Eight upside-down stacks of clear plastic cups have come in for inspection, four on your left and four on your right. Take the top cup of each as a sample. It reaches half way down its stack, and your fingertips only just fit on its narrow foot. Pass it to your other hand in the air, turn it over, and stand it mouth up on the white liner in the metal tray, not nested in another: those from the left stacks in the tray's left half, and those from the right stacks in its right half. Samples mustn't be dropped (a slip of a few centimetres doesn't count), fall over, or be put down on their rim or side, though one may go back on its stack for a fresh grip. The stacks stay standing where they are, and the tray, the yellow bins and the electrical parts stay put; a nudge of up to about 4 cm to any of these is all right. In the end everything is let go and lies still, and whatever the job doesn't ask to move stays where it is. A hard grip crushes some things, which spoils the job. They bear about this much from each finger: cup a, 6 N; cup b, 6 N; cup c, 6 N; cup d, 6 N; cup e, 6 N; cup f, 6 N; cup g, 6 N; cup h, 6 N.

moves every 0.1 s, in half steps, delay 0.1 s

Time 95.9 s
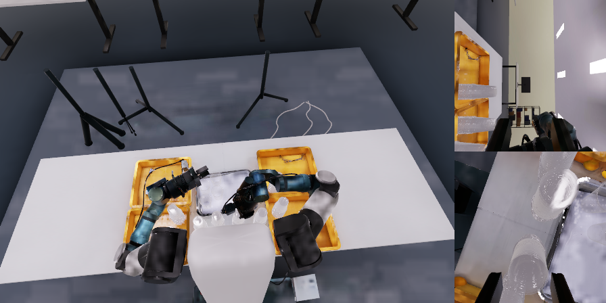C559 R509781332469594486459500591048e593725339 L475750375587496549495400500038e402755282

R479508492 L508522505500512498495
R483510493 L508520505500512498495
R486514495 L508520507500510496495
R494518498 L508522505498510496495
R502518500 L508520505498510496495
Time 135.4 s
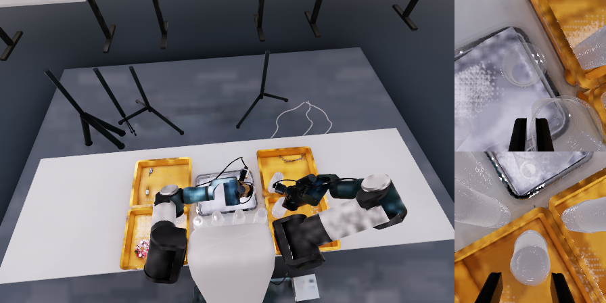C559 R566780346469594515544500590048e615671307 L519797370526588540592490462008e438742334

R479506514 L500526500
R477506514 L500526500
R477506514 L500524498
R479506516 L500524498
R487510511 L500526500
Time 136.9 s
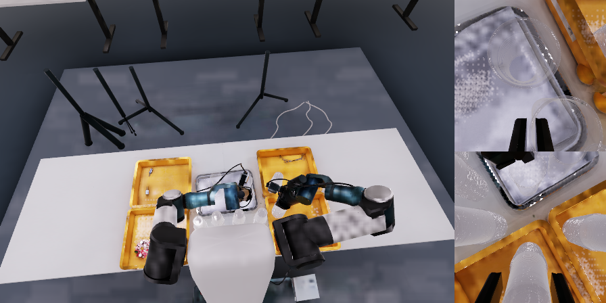C559 R561786349469594516544500590048e621689306 L519810370526588540592490462008e439747331

R502502500500500500495 L500502498500500500513
R502500500500500500495 L500502498500500500513
R500500500 L500500500500500500508
hold
hold
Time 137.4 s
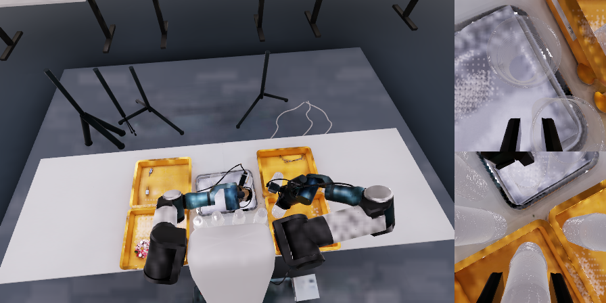C559 R561786349469594515544500590045e621688306 L519810369526588540592490462020e439747331

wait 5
R500488500 L500490500
R500478498 L500478500
R500472500 L500472500
R500472500 L498472502
R500484502 L498484502
R500494502 L498496502
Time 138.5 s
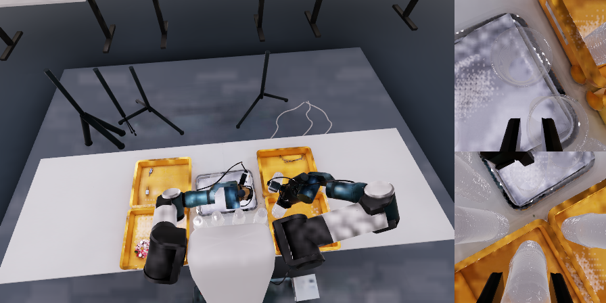C559 R562781349469594515544500590045e619680307 L519804369527588540592490461020e439745332

hold
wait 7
R498482500 L498484500
R498466500 L498466500
R502436502 L504430502
R502412500 L504406502
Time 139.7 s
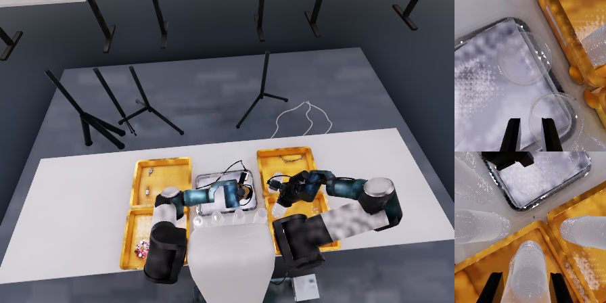C559 R561775349468594515544500590045e616673307 L518800369526588540592490462020e438744333

R506416502 L506410504
R504430502 L504426504
R500462506494508502500 L502454502499500492500
R495486510488512505500 L500476504497498484500
R491498515481518513500 L496490504492496477500
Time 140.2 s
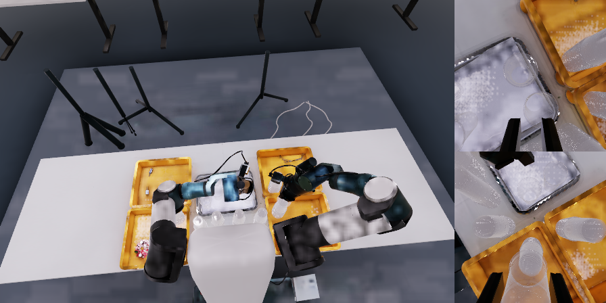C559 R561759349468594513546503589045e609658301 L519783369529587539592486462020e437738337

R487500517475524516500 L498488504490496471500
R485502517475526518500 L496488506492496471500e458524471
R485502517476526518500 L496488504492498471500e460526469
R487502517476526520500 L496488504490496469500
R486500519476526522500 L494488506492496469500
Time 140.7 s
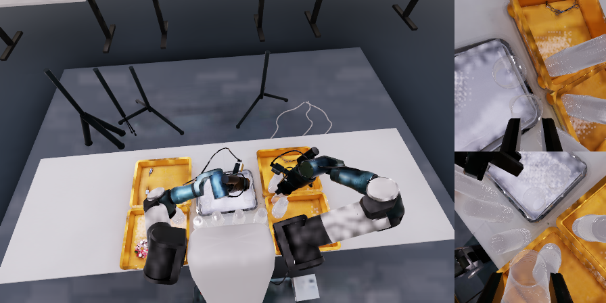C559 R557759353456590501561529573045e615669305 L518780370550580534586461467020e426743331

R486502519476526522500 L496488506492496471500
R484502519478526522500 L496488506490496471500
R485502517480526525500 L496486506490496471500
R487502517482526525500 L491490507492496471500
R489504515482526525500 L494488506492496469500
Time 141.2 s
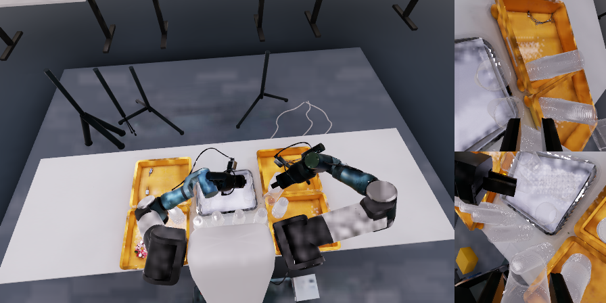C559 R553758358438578497567555550045e619681308 L518777371569566530573437473020e418746324

R489504515482526525500 L491490507490494471500
R489504515482526527500 L493490508490494471500
R489504517484524527500 L493490508492496471500
R489506517486526527500 L491490507492496471500
R487504517488526529500 L491490507490494471500
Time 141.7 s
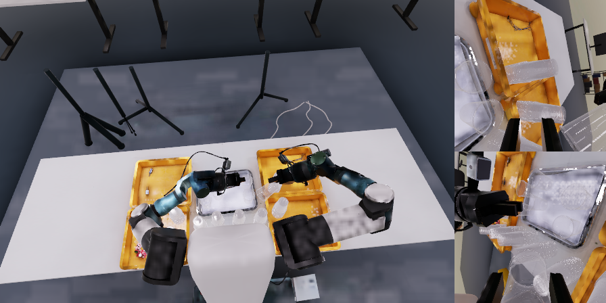C559 R548757363419559505558578524045e621690307 L516773372585545527551416481020e412749316

R489504515488526529500 L493490508490494471500
R489502517490526529500 L493490508490496471500
R489504517492526529500 L493488508490496471500
R489504517494526530500 L495488508490494471500e521534464
R489502517494526530500e507584456 L495488508490494469500e529540460
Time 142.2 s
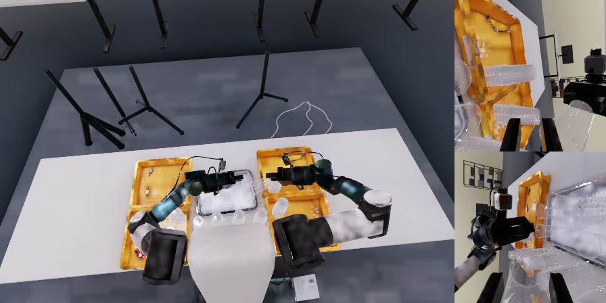C559 R545757368410538519540591508045e623698305 L515770373593526527530405489020e412753310

R489502515494524530500e504596450 L493488508490496471500
R495500510498516520500 L495492508493496483500
R495498508499512514500 L495490508497496488500
R495494514499512514500 L496486506497498484500
R491496509499512516500e490558469 L493488508495498484500
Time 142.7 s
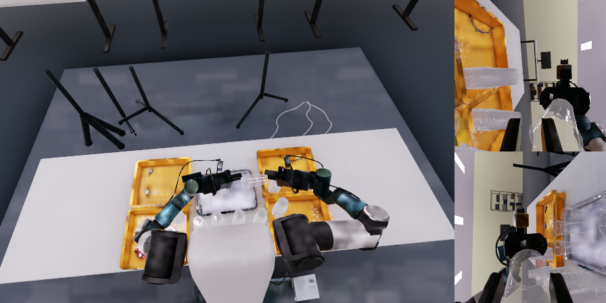C559 R543756371408521533523597501045e623714297 L514767374595510528512401495020e417759304

R493496509501512514500e487562467 L493488508495498488500
R496496506501508510500 L496490506497498492500
R489488515501514516500 L491480509495498484500
R482480525500522526500 L487468513494496475500
R485482517500516522500e470570468 L487474513494496479500
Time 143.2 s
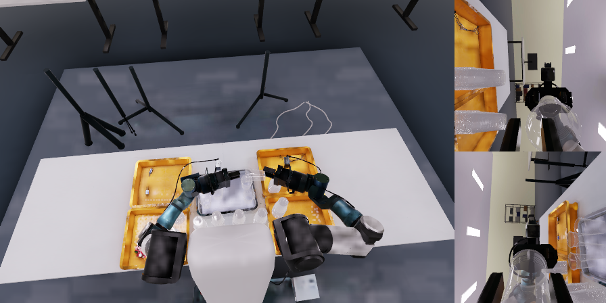C559 R540754375411508544509600500045e620725292 L512763376596498529498400499020e420761301

R491488511501510514500e472556474 L491482509495498486500
R498492506501506508500 L496492506498498494500
L498498504
hold
hold
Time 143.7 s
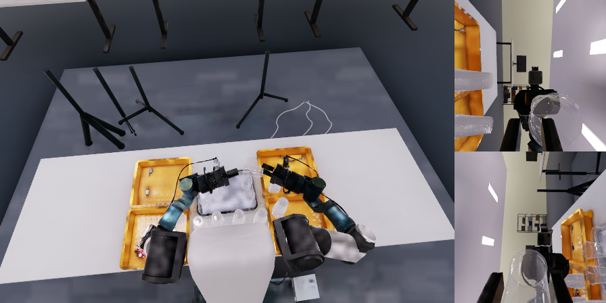C559 R539752377413500550500600500045e616734288 L510760377595491531490401502020e422763300

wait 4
R496498502 L506496498
R492494501 L508494499
R482488503 L519486493
R476484504 L525480494
R480484502 L521484494
R486490501 L514490495
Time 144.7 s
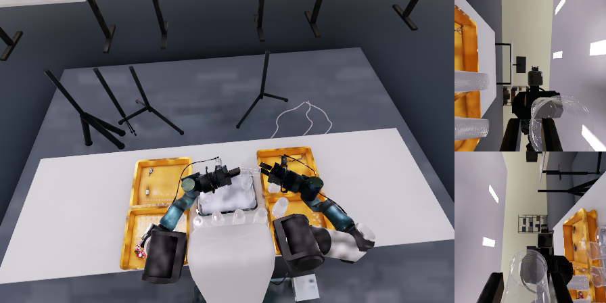C559 R536749378413500550500600499045e616734289 L513758377594491532490401502020e423763301

R492496501e496506500 L508494497
Re496506498 L504496496
R500496502 L502498498500500500488
L502498498500500500488
L500500498500500500494
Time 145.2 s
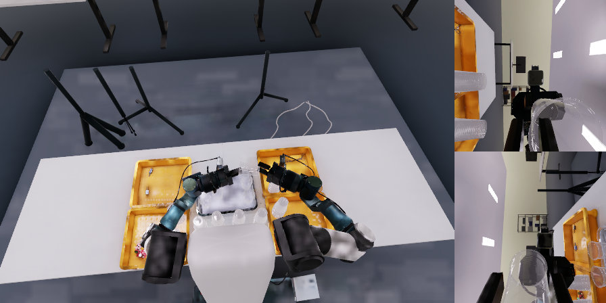C559 R534748378413500550500600499045e616735289 L515756377594491532490401502008e423763301

hold
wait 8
R500500500500500500504
hold
hold
hold
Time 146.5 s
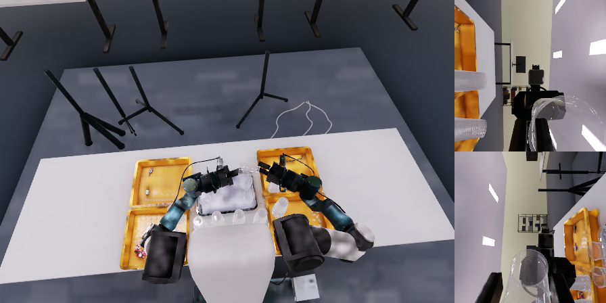C559 R534748378413500550500600500047e616735289 L515757376595491531490401502007e423763301

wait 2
R506500500 L496500502
R512500501 L492500501
R520502502 L488500503
R526504500 L486500503
R522508500499500492500 L490504503502502506500
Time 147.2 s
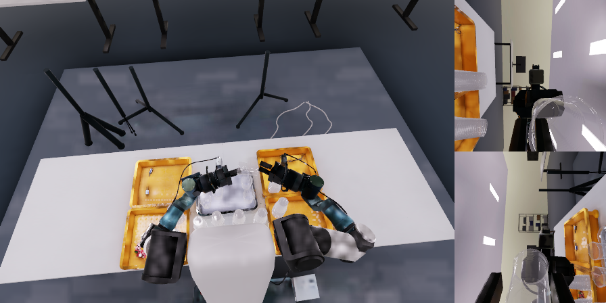C559 R537748378413499549499600500048e617732289 L513756377595491531490401502007e421762302

R518514499497498484500 L494510502503502514500
R516518497496496476500 L496516500506502525500
R517520493495494467500 L496518500508502531500
R517522493495492465500 L494520500507502533500
R517522493495492465500 L494520500509502533500
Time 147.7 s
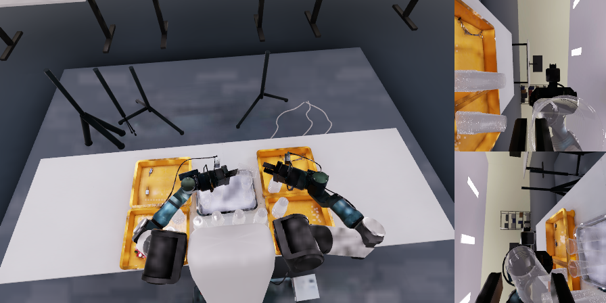C559 R542752378413521546522598498048e621720292 L511761377595511531512401498007e413755306

R517524493495492465500 L494520500509502533500
R515524491497492466500 L496518500509502533500
R517524491497492466500 L496520500509504535500
R517524491497492464500 L496520500509504535500
R519526493497492464500 L494520500509502533500e498480524
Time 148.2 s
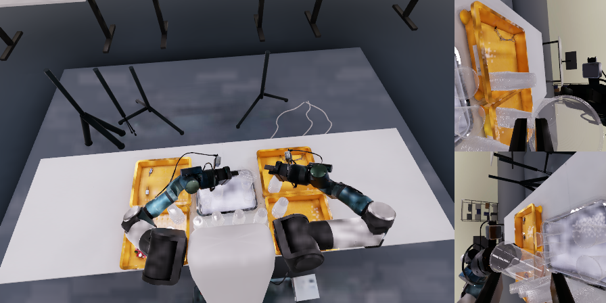C559 R546756377420545540548587497048e624703299 L509767377589535531539408492007e406746314

R517524491497492466500e490432529 L494520498507502533500e505488518
R517522493499492466500 L494520500507502533500
R517520493499492466500 L498516500509504533500
R519520493499492464500 L496518500507504533500
R516518495501492464500 L498516500508502531500
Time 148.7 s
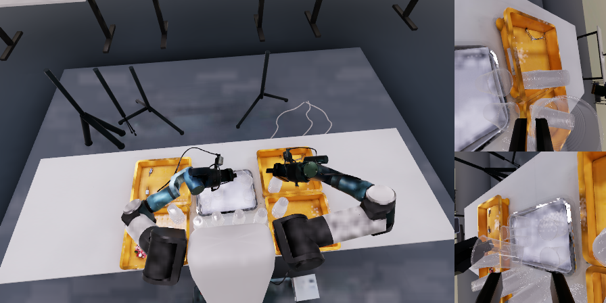C559 R551762375437569534574568499048e621687306 L507773377574558533565426485007e407741320

R514516497503492466500 L498518500508502531500
R514516497503492468500 L498518498507504533500
R512518495503492468500 L496518500507502533500
R512518495503490468500 L498518500507502533500
R512518495503490468500 L498518498507504533500
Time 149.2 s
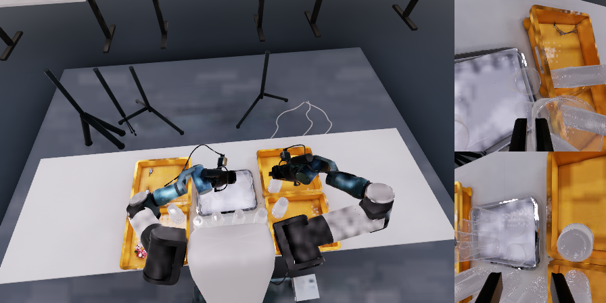C559 R556767375460586532591541505048e620688309 L504779378554576536584450480007e412739327

R512516495505492468500 L498516500508502531500
R504510496503496482500 L500510502505500518500
R502510496501496484500 L500510500505502516500
R510514495502496478500 L496514502504502522500
R504512496501494482500 L500514500504502520500
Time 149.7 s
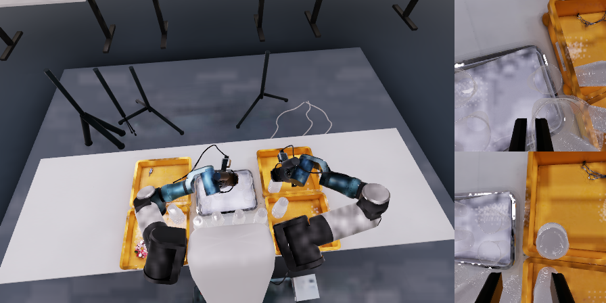C559 R560771374479592532598518511048e620695312 L503783378536584540593471477007e419737332

R504512496501494484500 L500510502505500516500e525506508
R506512496501496486500 L498512500503500514500
R506510494501498488500 L500510500503502512500
R504510496501498488500 L498510500503502512500
R502510496501498492500 L498508500501500508500
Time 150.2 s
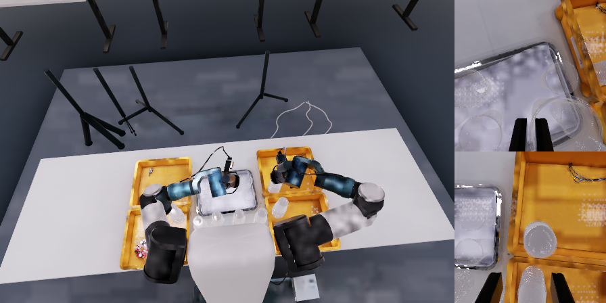C559 R562773374492594533599503514048e619700315 L502786378524587543596485475007e424737334

R502508496 L500508500
R504508496 L500506502
R506510496 L500506500500500502500
R506508496500498498500 L500506500
R508508497 L500506500
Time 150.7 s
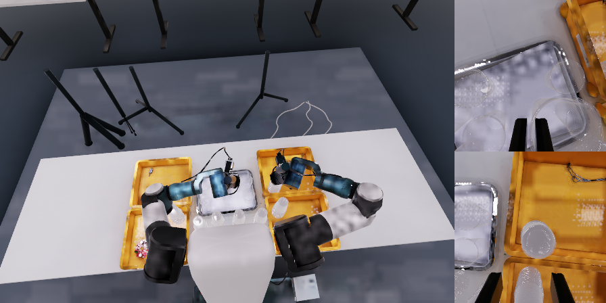C559 R563775374494594534599501516048e619702316 L501787378521588543596489476007e425737335

R506508494 L500506500
R504508494 L500506498
R504506496 L500506500
R504506496 L500504500
R506508496 L498504500
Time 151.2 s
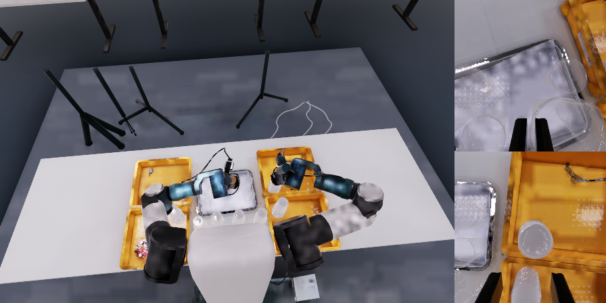C559 R564776373494594534599501516048e619701315 L501788378521588543596489476007e425738334

R506508496 L500506500
R506506496 L498506500
R506506496 L498506500
R506508496 L498504502
R506506496
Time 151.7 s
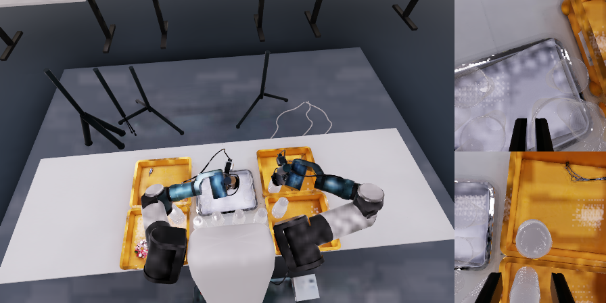C559 R564777373494594534599501516048e619701315 L501789378521588543596489475007e425738334

R506506496 L498504502
R504506498 L498504500
R504504498 L498504500
R502504498
R502504498
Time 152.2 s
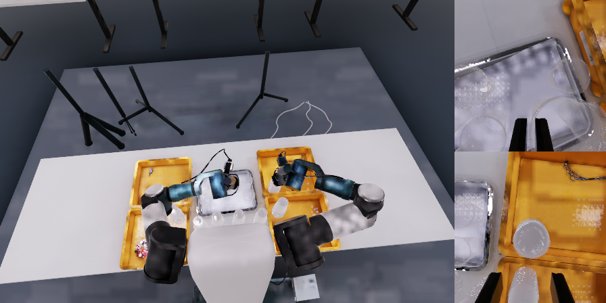C559 R565777373494594534599501516048e619701314 L501790378521588543596489475007e425738334

R502504498
hold
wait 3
R500500504 L500504500
R499502510 L500508500
R497504518 L500516500
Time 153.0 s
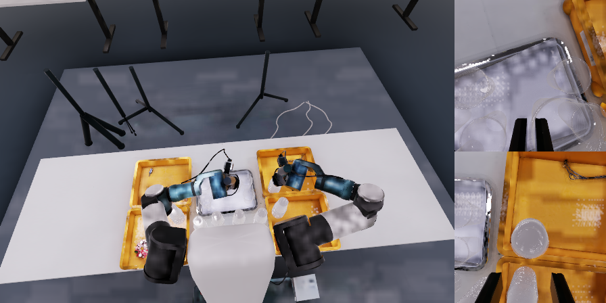C559 R566778373494594534599500516048e619702314 L501791378521588543596489476007e425739334

R494506522 L502522500
R494506524 L502524498
R494504524 L502524498
R494504526 L502524498
R494504526 L502524498
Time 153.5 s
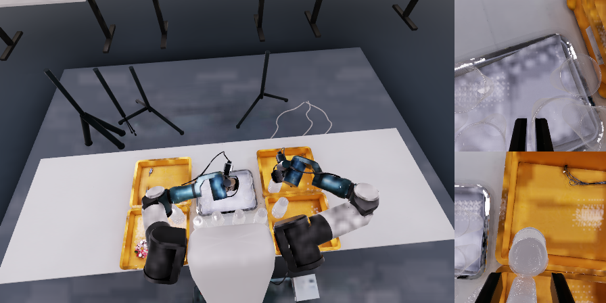C559 R565780379494594534599500516048e618706317 L500796378521588543596489476007e425741332

R494504524 L502524498
R494506524 L502524498
R494506524 L504524496500502502500
R494504526 L502524498
R494504524 L502524498
